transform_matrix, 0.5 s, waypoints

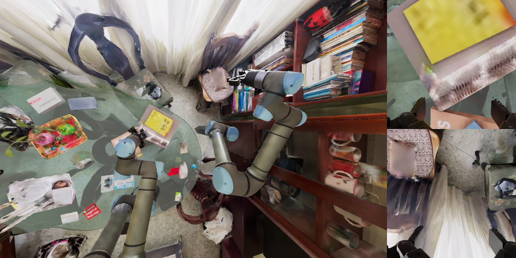R 359 -521 411, 48 -7 -87, 14 99 0, 87. L 423 141 141, 9 -6 -99, -99 14 -10, 87. Camera 367 -52 996, -17 -16 -97, -59 -77 23
right matrix: -0.866 0.143 0.480 0.359 0.123 0.990 -0.072 -0.521 -0.485 -0.004 -0.874 0.411; gripper: 0.087
left matrix: -0.141 -0.986 0.088 0.423 -0.989 0.136 -0.055 0.141 0.043 -0.095 -0.995 0.141; gripper: 0.087

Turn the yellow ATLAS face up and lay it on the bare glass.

left matrix: 0.243 -0.970 0.012 0.390 -0.970 -0.244 -0.009 0.092 0.011 -0.010 -1.000 0.064
